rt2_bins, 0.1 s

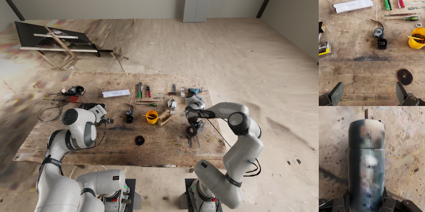R 503 -343 34, -36 -25 -90, -74 -52 43, 55. L 349 358 405, 49 1 -87, -3 -100 -3, 89. Camera -117 -15 1149, 63 1 -78, 0 -100 -1

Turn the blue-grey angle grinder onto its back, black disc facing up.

0 128 128 128 128 128 128 212 128 128 128 128 128 128 0
